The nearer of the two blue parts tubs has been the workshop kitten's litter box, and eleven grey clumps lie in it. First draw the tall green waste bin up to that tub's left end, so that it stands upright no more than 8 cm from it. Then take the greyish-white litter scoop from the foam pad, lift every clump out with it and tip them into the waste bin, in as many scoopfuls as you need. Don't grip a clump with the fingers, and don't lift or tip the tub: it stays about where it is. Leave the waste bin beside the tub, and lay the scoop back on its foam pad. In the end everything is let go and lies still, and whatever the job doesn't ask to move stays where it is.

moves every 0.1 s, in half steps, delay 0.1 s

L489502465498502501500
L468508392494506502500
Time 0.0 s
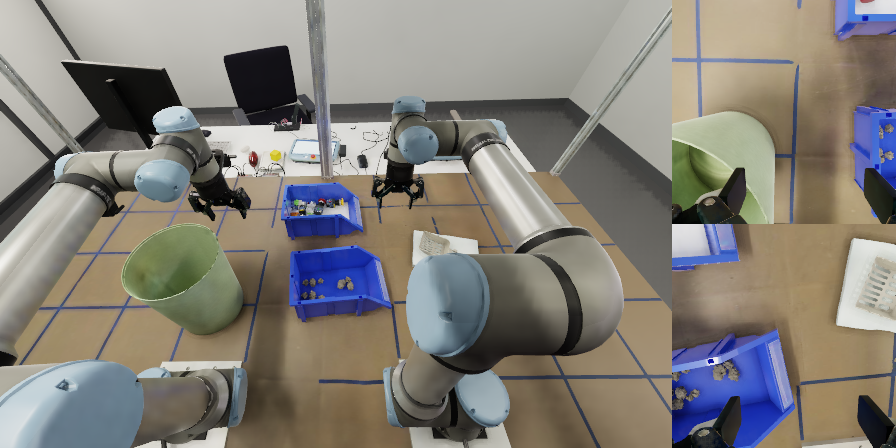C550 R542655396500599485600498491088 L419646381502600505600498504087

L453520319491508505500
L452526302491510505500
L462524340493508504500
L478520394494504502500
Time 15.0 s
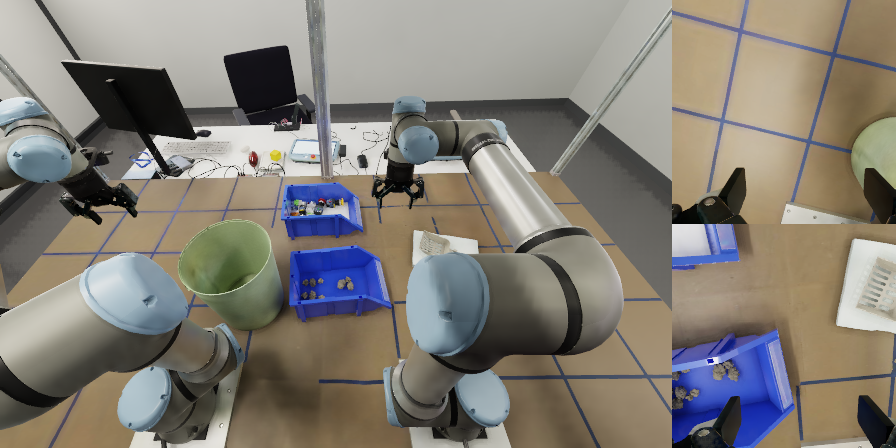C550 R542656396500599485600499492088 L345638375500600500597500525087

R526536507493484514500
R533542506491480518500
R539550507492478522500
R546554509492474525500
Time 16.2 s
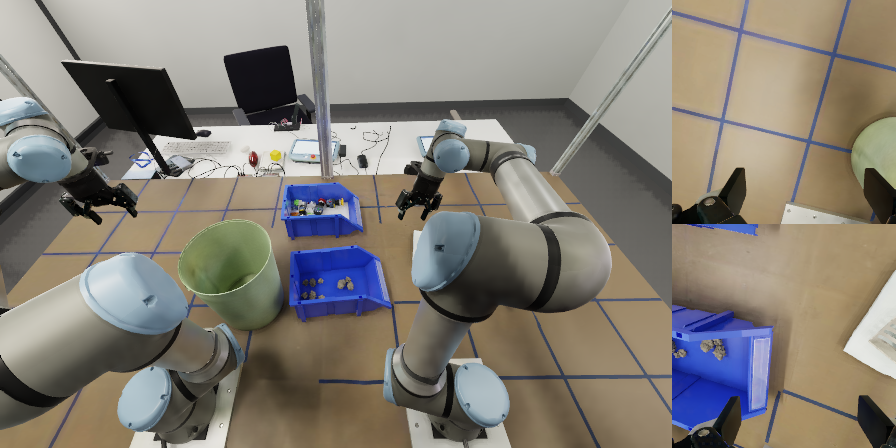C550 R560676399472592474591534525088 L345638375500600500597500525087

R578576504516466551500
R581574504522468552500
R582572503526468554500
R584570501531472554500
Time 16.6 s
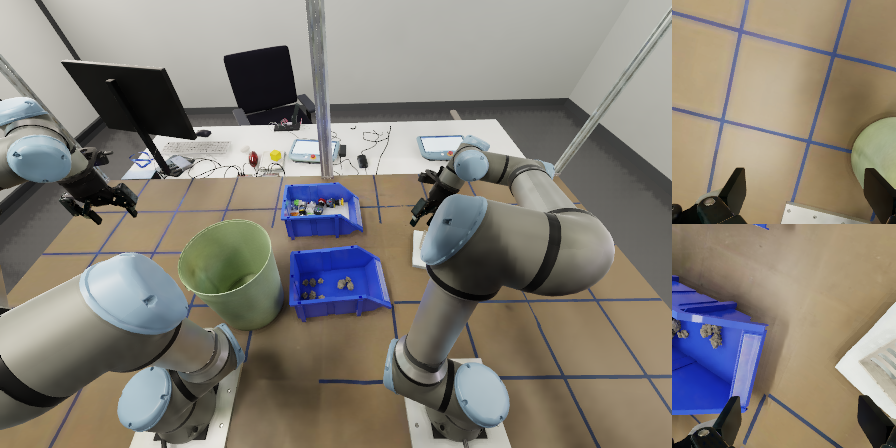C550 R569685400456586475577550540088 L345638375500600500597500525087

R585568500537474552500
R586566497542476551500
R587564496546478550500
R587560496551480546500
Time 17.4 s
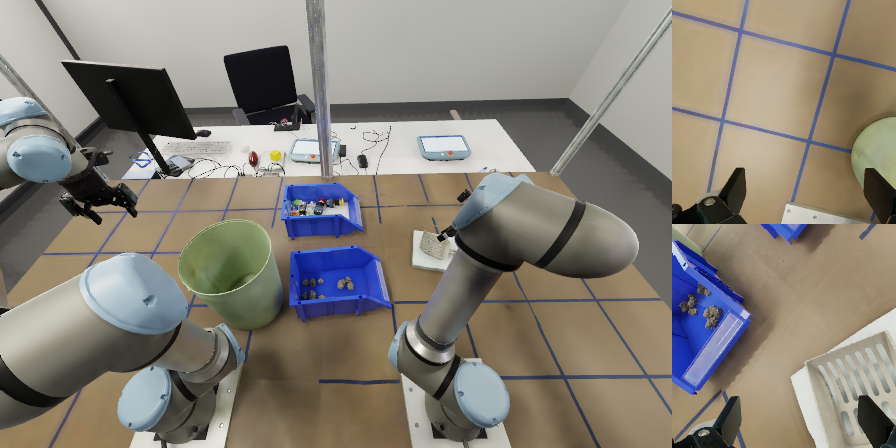C550 R590700399428569494545553572088 L345638375500600500597500525087

R585544490560496529500
R582542490560498523500
R579538490558500520500
R576536489557502516500
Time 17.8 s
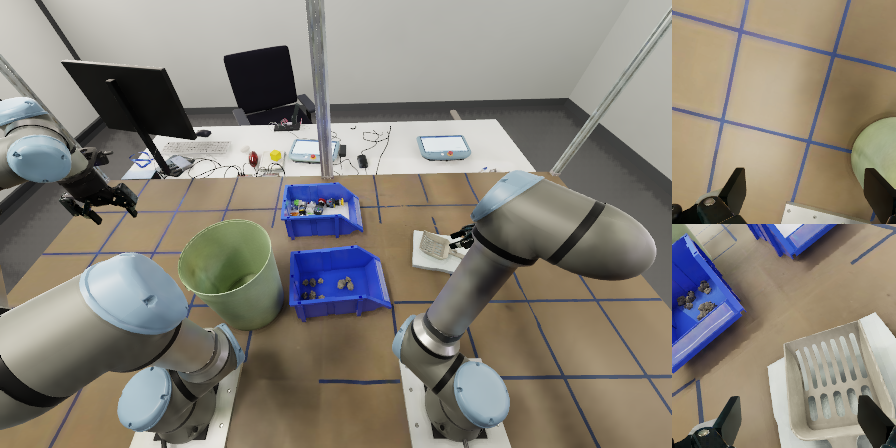C550 R599704398421561507538541583088 L345638375500600500597500525087

R574534489554504513500
R568530488552504509500
R564528487549506506500
R558524489545506505500
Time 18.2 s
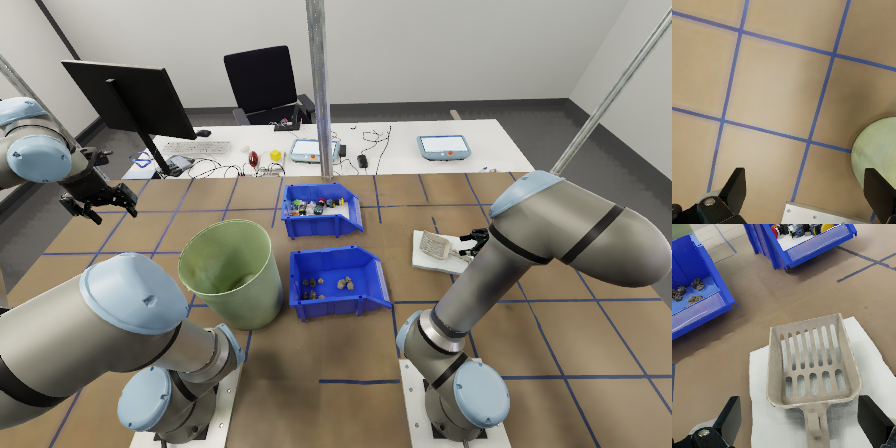C550 R607708397418553521537523590088 L345638375500600500597500525087

R552520488539506504500
R546518490534506501500
R539514491528506500500
R531512493521504501500
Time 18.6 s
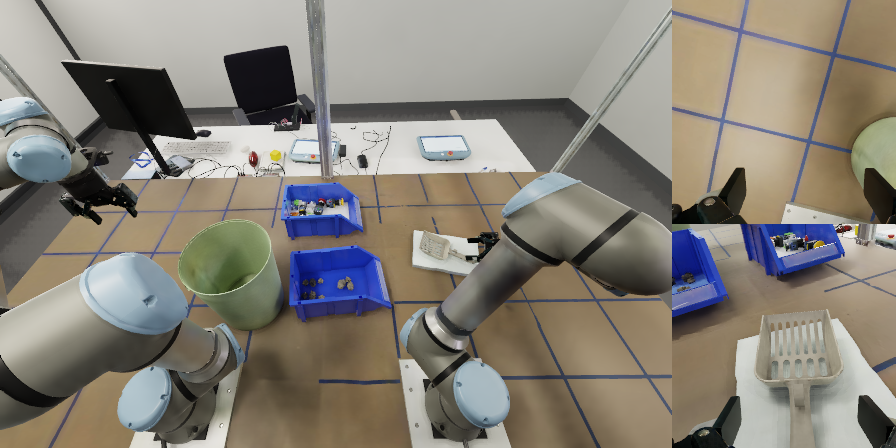C550 R614711396417547531539508592088 L345638375500600500597500525087

R522508495516504500500
R513506497510502500500
R507504496
R503502497
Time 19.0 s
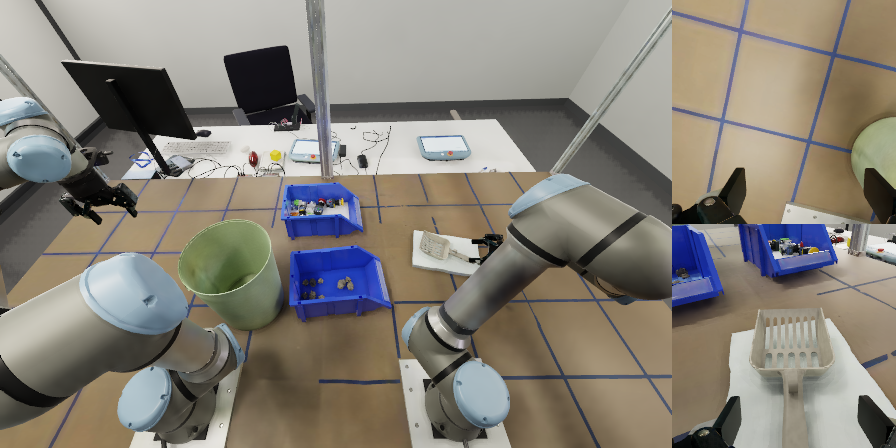C550 R617712395418544536541500591088 L345638375500600500597500525087

hold
hold
hold
hold
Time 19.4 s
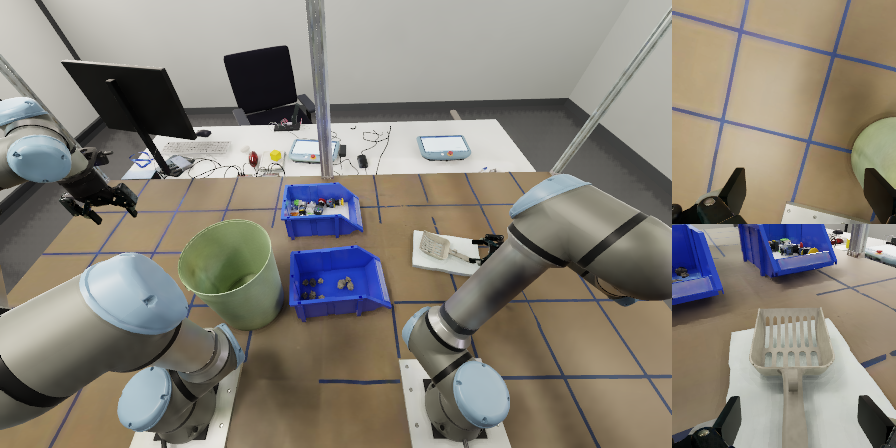C550 R617712395418544537541500591088 L345638375500600500597500525087

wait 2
R494512502500500500461
R488522504500500500461
R482530507500500500461
R478534508
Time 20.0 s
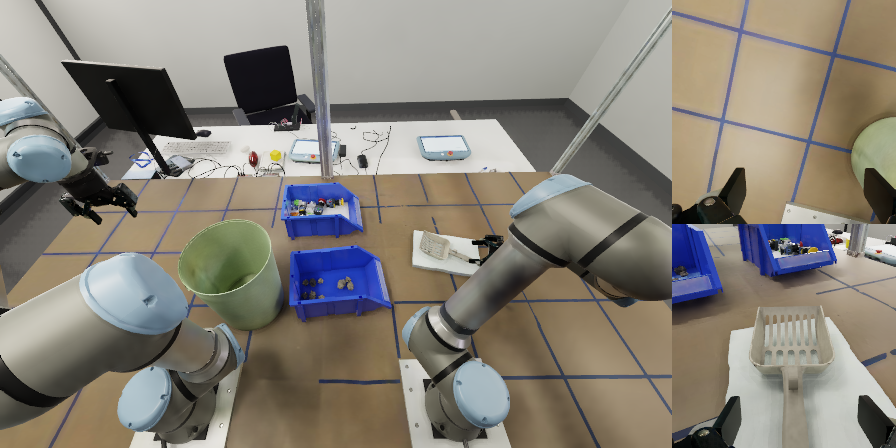C550 R617713395418544537541499591082 L345638375500600500597500525087

R478534508498500501472
R479532506498500501485
R481530505
R481528505
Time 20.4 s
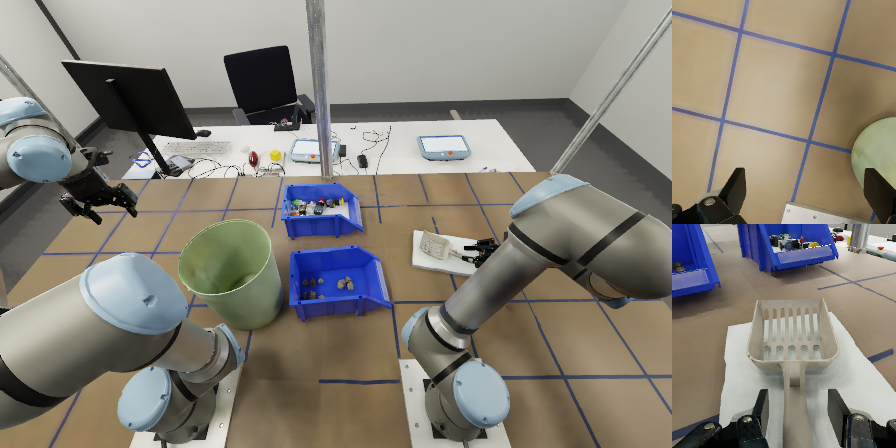C550 R615717396418544537541500591049 L345638375500600500597500525087

R483526504
R485522504
R490516503500500500460
R491510502500500500460
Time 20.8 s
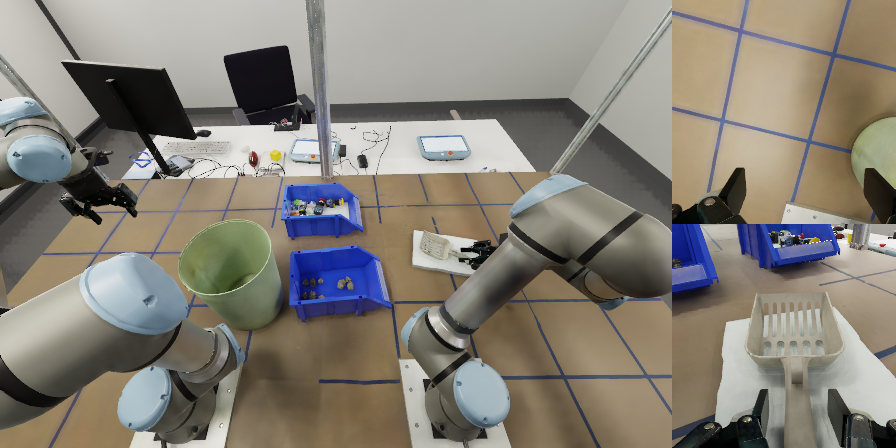C550 R613720396418544537541500591049 L345638375500600500597500525087

R494506502500500500460
R496502501
R497500500500500500463
R498500501500500500476
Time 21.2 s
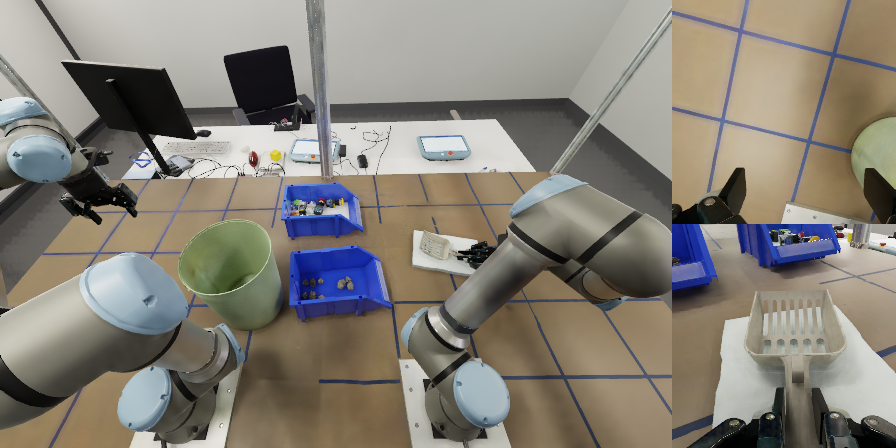C550 R612721397418544537541500591022 L345638375500600500597500525087

R498500501500500500479
R498500501500500500479
R500500500500500500479
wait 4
R500488500
R500476500
R500464500
R501456502
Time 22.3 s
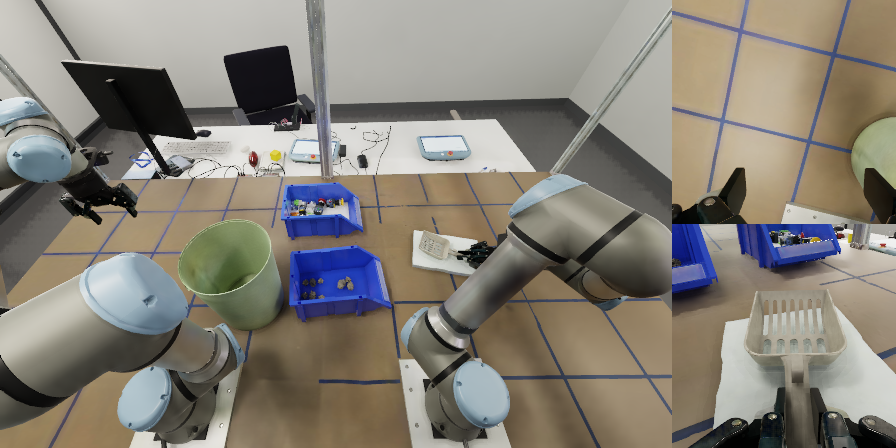C550 R612720397418544537541500591022 L345638375500600500597500525087

R501462502
R501474502
R503484500
R503490500
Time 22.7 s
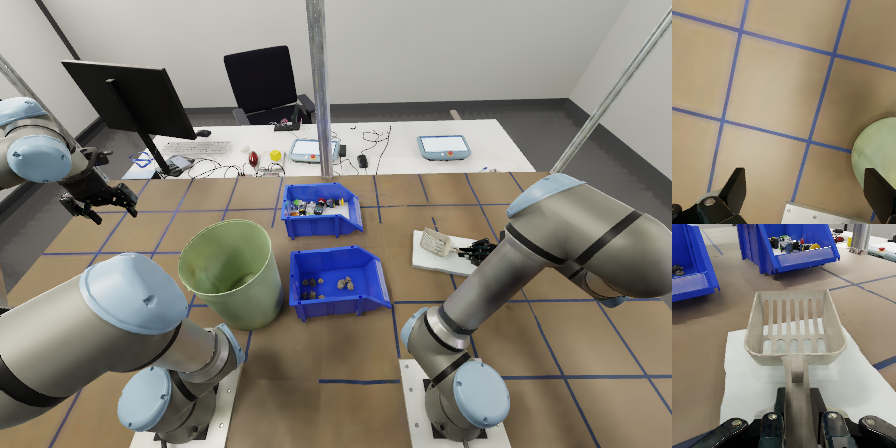C550 R612716397418544537541500591022 L345638375500600500597500525087

R503494500
hold
hold
hold
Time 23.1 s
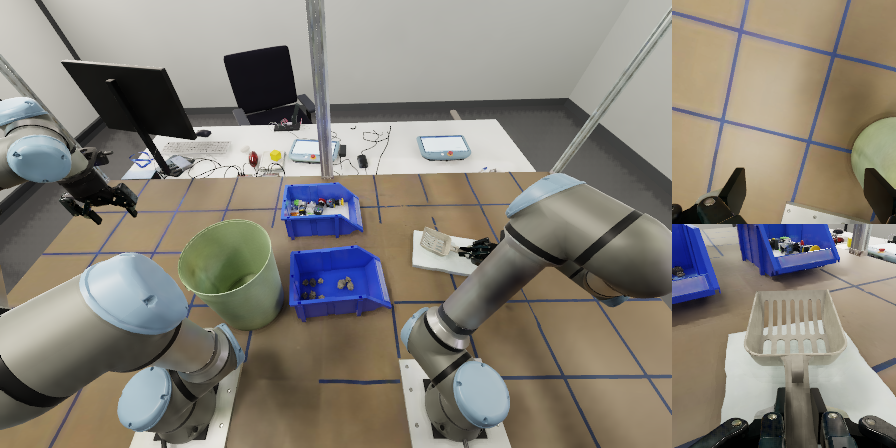C550 R612715397418544537541500591022 L345638375500600500597500525087

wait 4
R488496502499496498490
R461478506494488492490
R419452509487476485490
R368420509479462474490
R320390505471452462490
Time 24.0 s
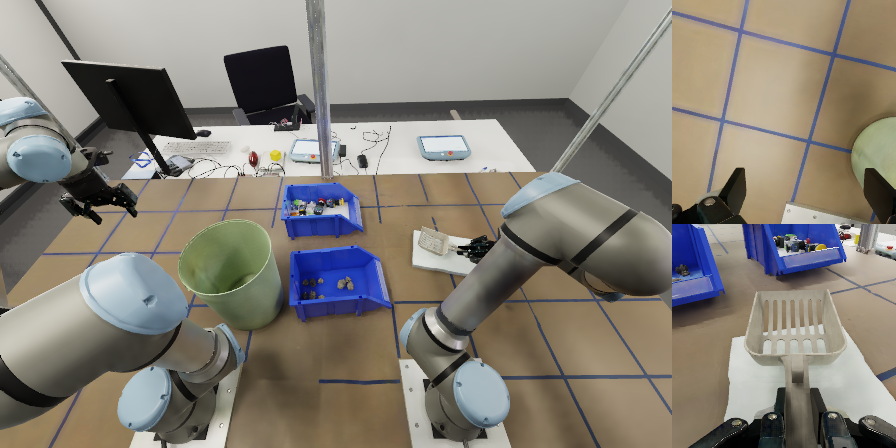C550 R606712397418548530535502593022 L345638375500600500597500525087

R278362490468444448490
R318386489475454456490
R300368470477454446490
R288354449483454439490
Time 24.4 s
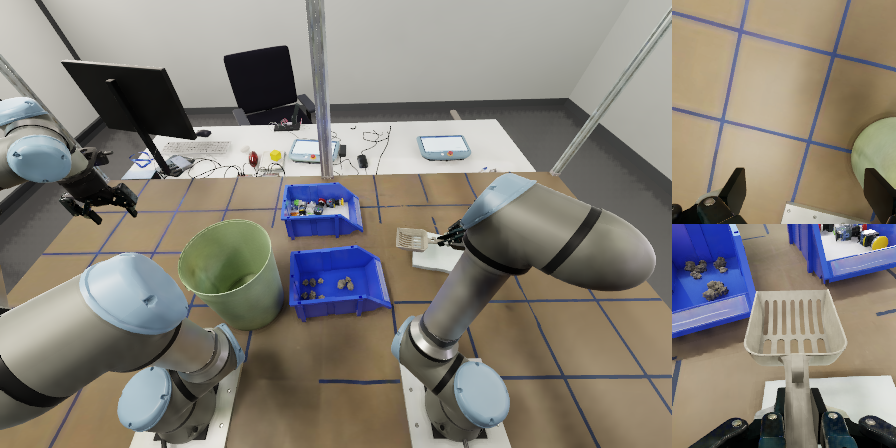C550 R585699397423564509518508598022 L345638375500600500597500525087

R330380453488464450490
R315362432493464441490
R313350410501468438490
R351380422502476449490
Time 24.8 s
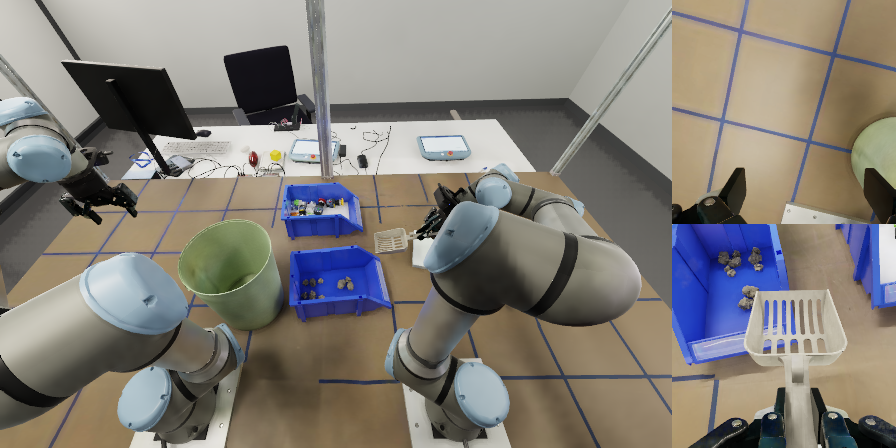C550 R563683391440580493503512599022 L345638375500600500597500525087

R350368405510478446490
R362366394515482449490
R369364387521484450490
R387376391521486457490
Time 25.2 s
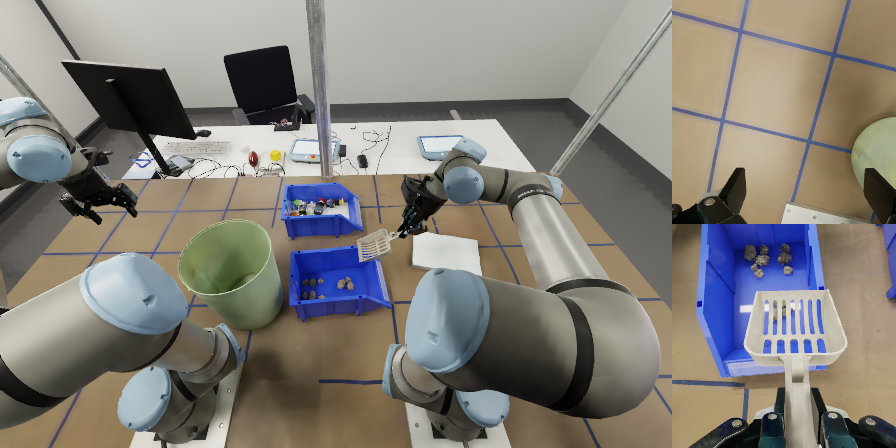C550 R542665379463593490495508600022 L345638375500600500597500525087

R417402411519490466490
R447436438514494479490
R470462463508496488490
R484480480503498495490
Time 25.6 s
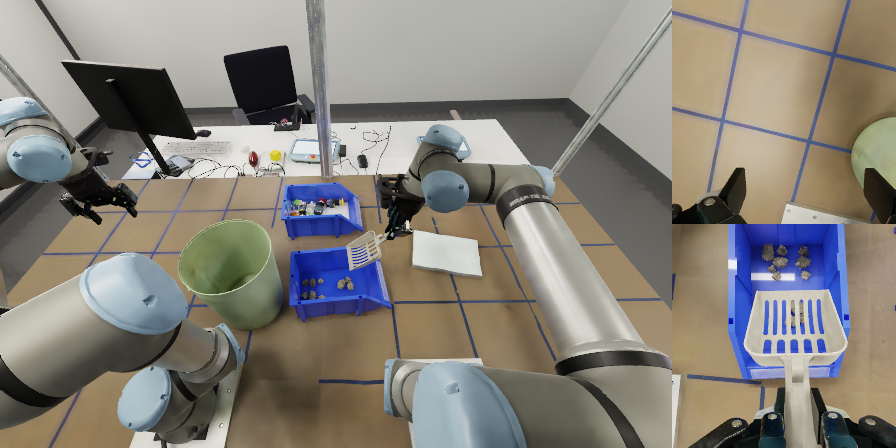C550 R533654369476597496491502600022 L345638375500600500597500525087

R491490489
R496496495
R496498498
hold
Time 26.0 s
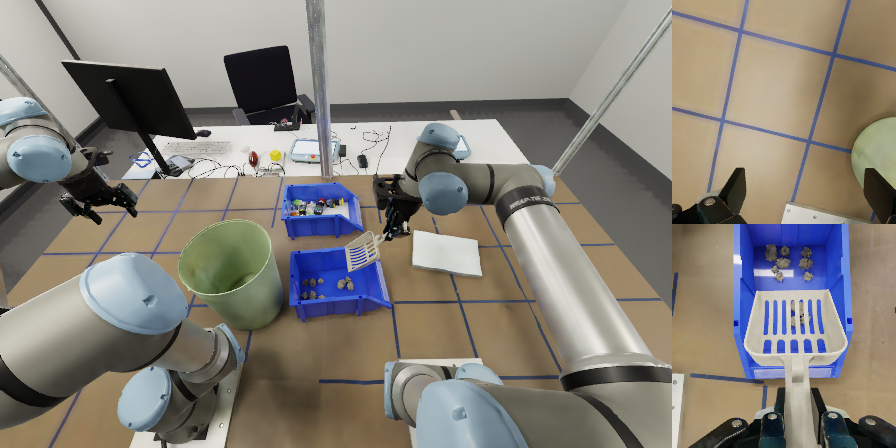C550 R532652368477597497491501600022 L345638375500600500597500525087

hold
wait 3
R491518502500500497490
R464562501497500487490
R428620494497500474490
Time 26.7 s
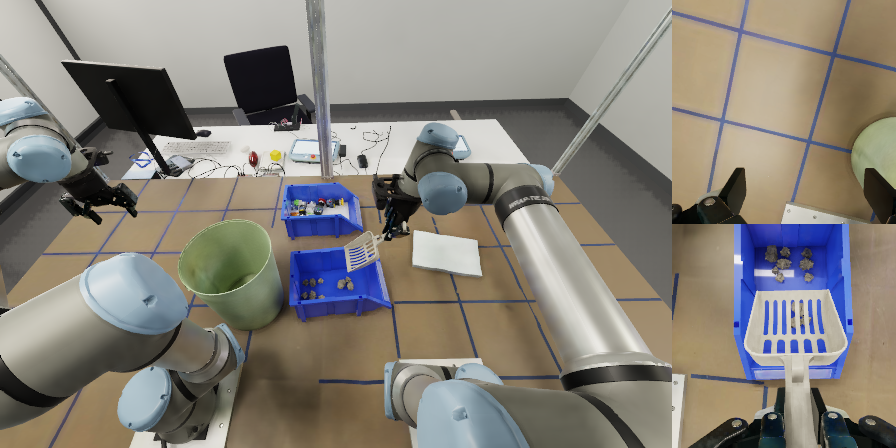C550 R531653368478597497491501600022 L345638375500600500597500525087

R388674480498500463490
R363708462503500456490
R387668463505498465490
R391658452509500467490
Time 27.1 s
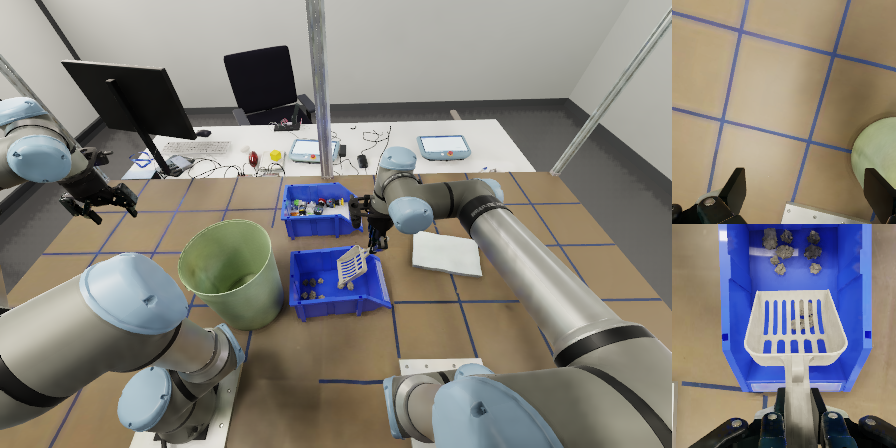C550 R520670366491599495491504600022 L345638375500600500597500525087

R414622454508500475490
R440586464507500484490
R463554476504500489490
R481530487503500495490
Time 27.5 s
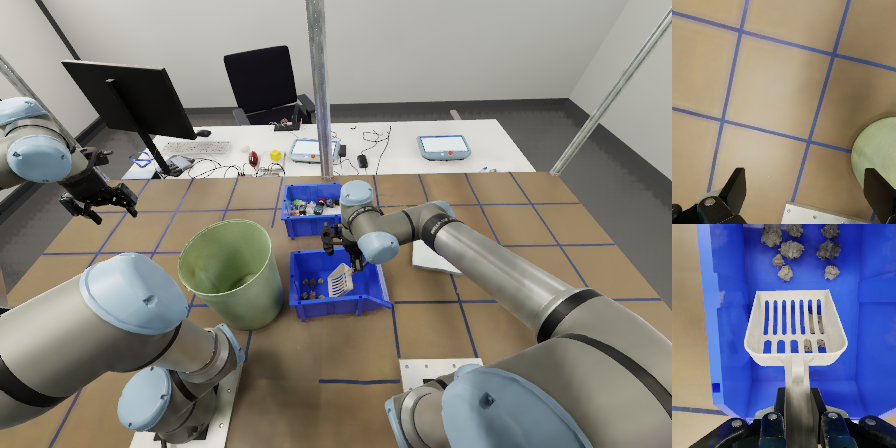C550 R509686361502600499491502600022 L345638375500600500597500525087

R492514494
R497508497
R499504498
hold
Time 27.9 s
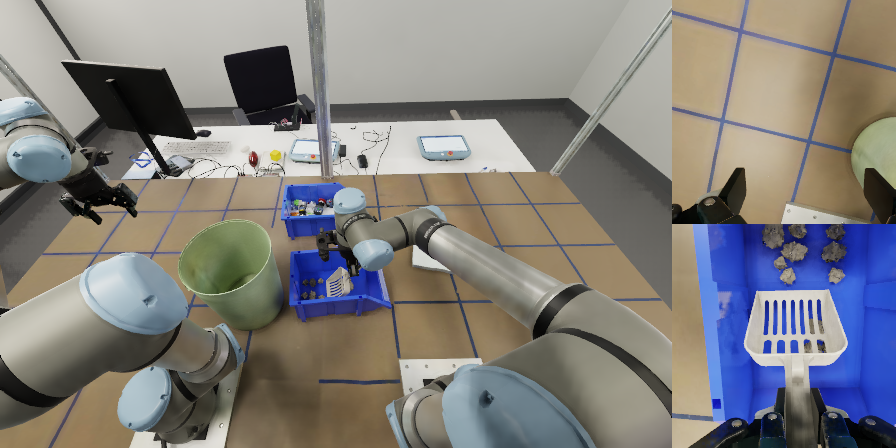C550 R507689360504600500491501600022 L345638375500600500597500525087

hold
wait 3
R502510496
R501522492500500497490
R501532489
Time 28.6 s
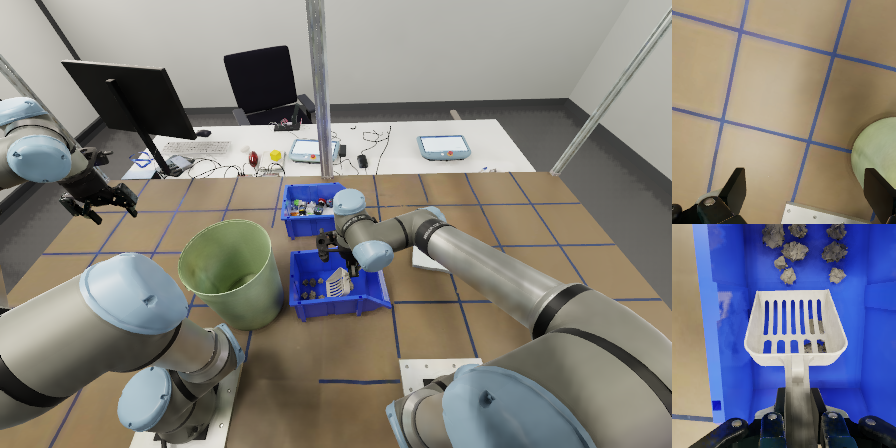C550 R507689360504600500491501600022 L345638375500600500597500525087

R501540486
R500536487
R497528490
R494520492
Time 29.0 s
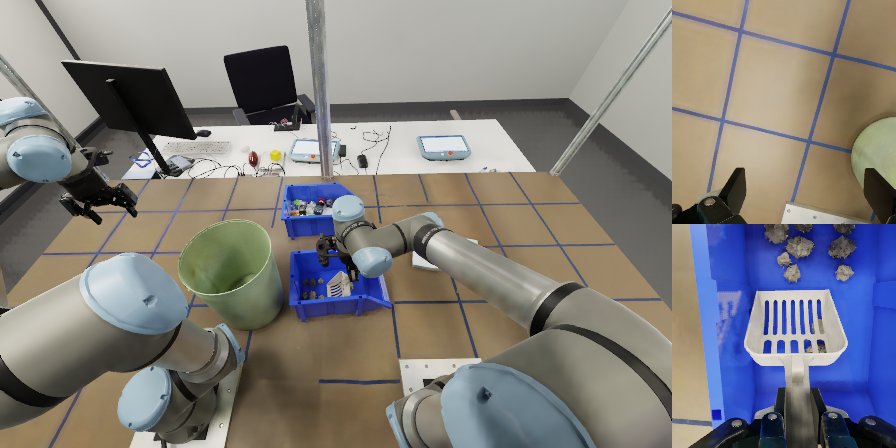C550 R507693359505600500491501600022 L345638375500600500597500525087

R482514494
R472510494
R462508495
R455506495
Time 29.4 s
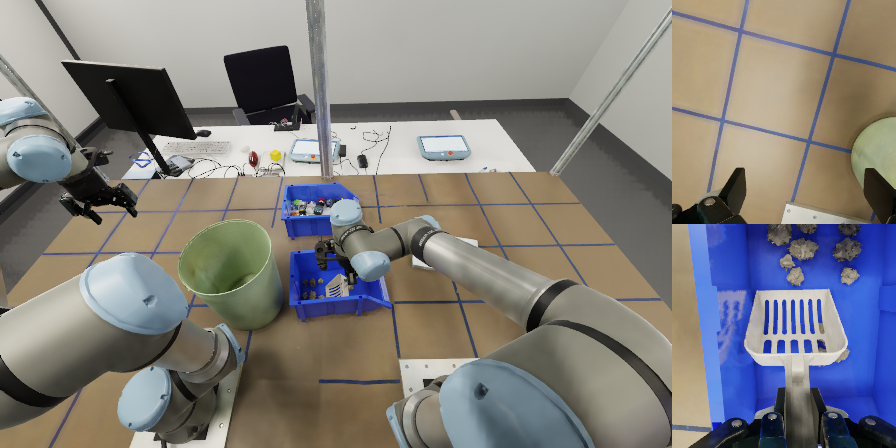C550 R506695358505600500491501600022 L345638375500600500597500525087

R456504497
R456502497
R453502497
R453502497500500503490
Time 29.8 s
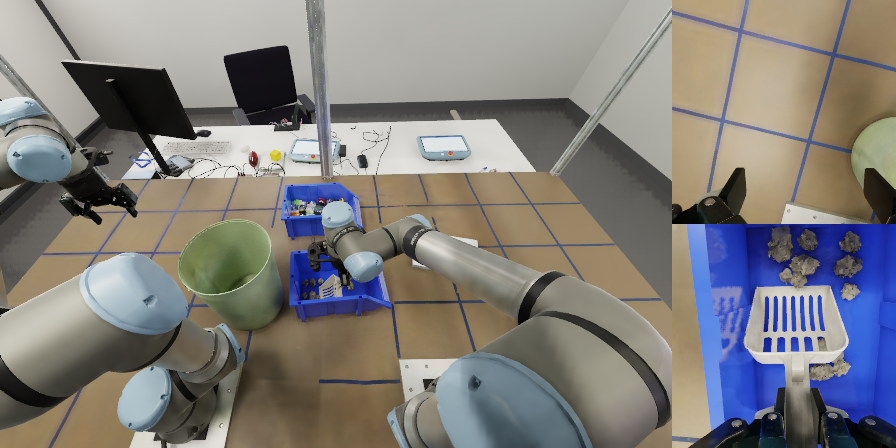C550 R501696357505600500491501600022 L345638375500600500597500525087

R451502496
R451502496
R448502496
R448502496
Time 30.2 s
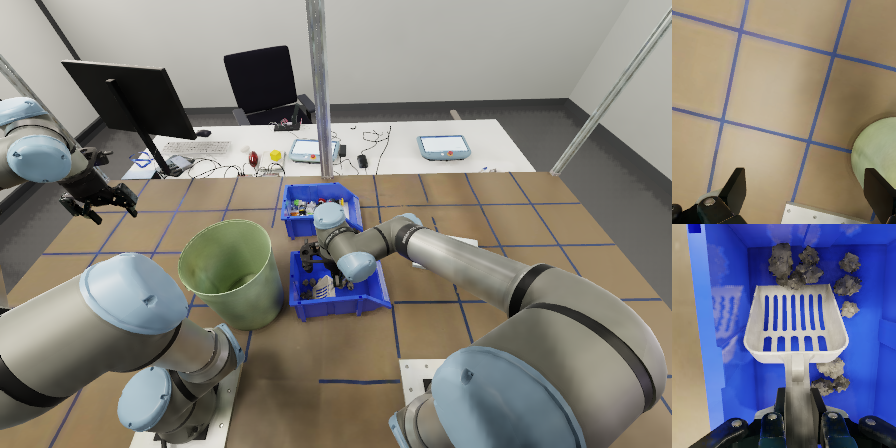C550 R495697356504600500491501600022 L345638375500600500597500525087

R456502497
R465500498
R470500498
R473500499
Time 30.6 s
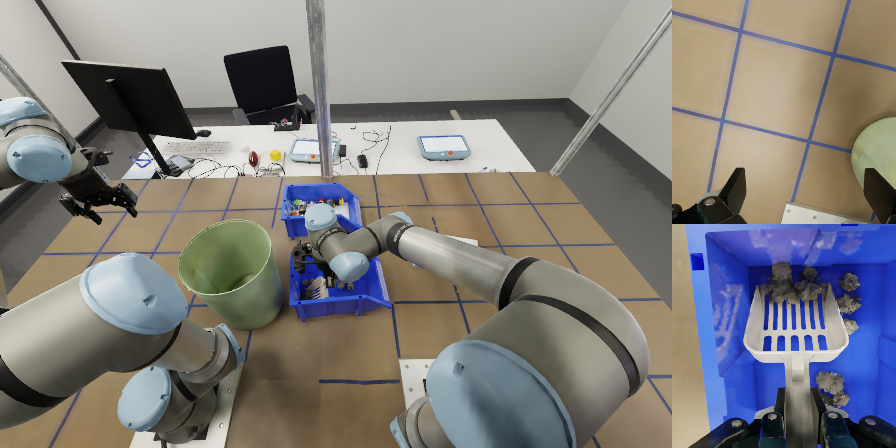C550 R489697356504600500491501600022 L345638375500600500597500525087

R476500499
R490508500499500511490
R504514502498500520490
R511516501498500523490
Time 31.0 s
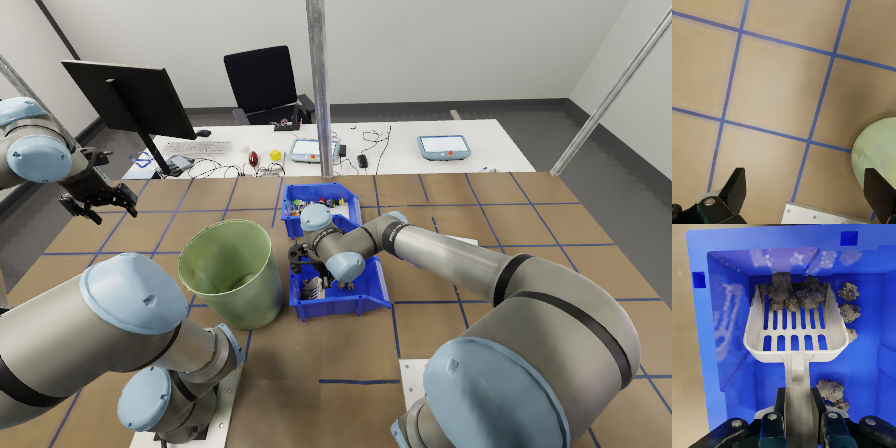C550 R487697356503600499491501600022 L345638375500600500597500525087

R523516502498500530490
R528516503498500535490
R527514504499500534490
R527512504498500535490
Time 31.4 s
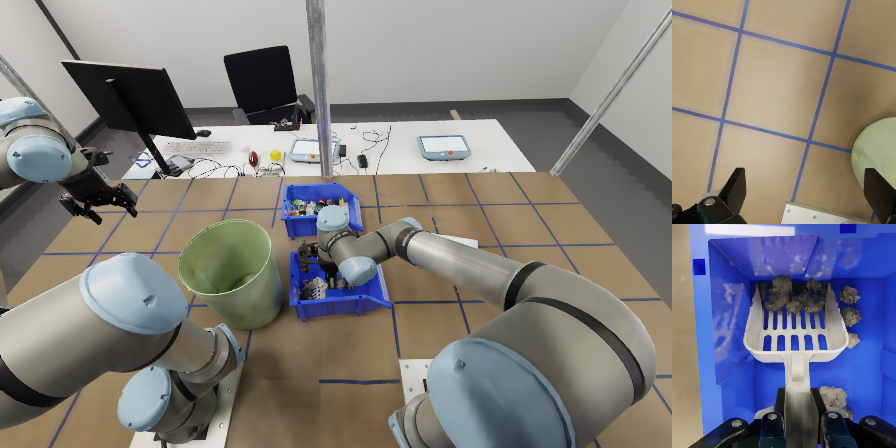C550 R490700356491600498491501600022 L345638375500600500597500525087

R527510504498500535490
R527508504498500538490
R526504507497500541490
R528502508497500547490
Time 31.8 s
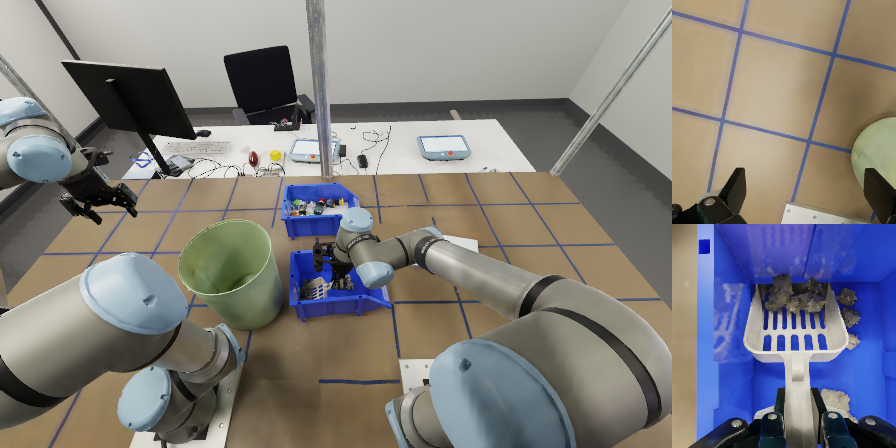C550 R493701356474597497491501600022 L345638375500600500597500525087

R528500508496500549490
R522500508497500541490
R520498509499500542490
R519496510498500545490
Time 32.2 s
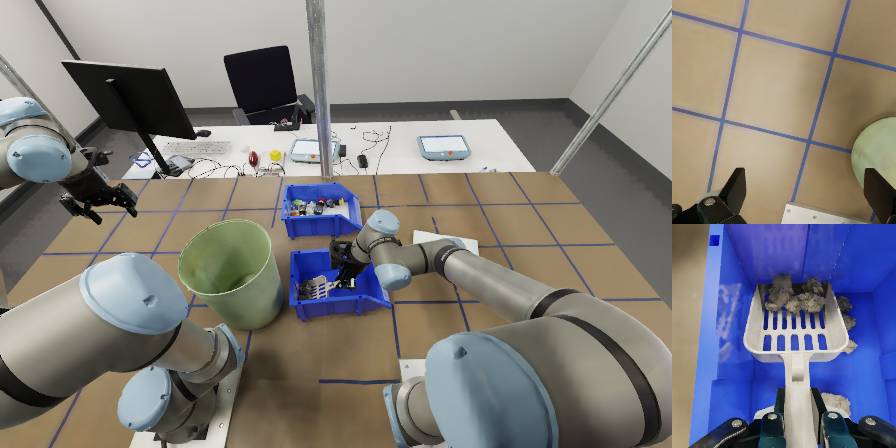C550 R496702357459591495491501600022 L345638375500600500597500525087

R515496509498500535490
R515492509496500539490
R514490511497500541490
R512492511496500537490
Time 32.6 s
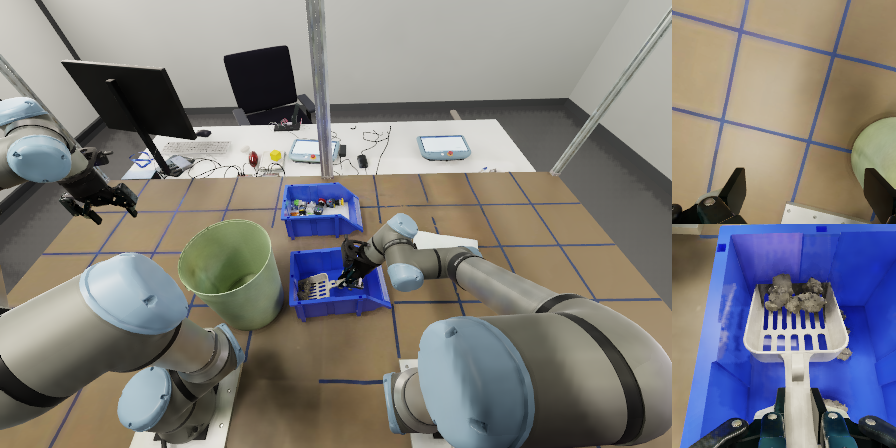C550 R498701358443582494490501600022 L345638375500600500597500525087

R512490511498500535490
R510490510498502533490
R510490510498502530490
R510492510499502527490
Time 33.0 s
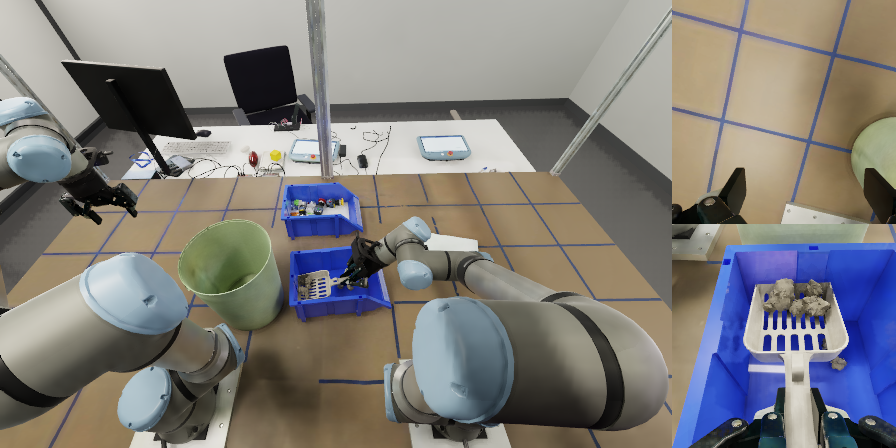C550 R499700359431572493490500600022 L345638375500600500597500525087

R509490508497500525490
R511488507498500523490
R508478506498500520490
R507468505498500517490
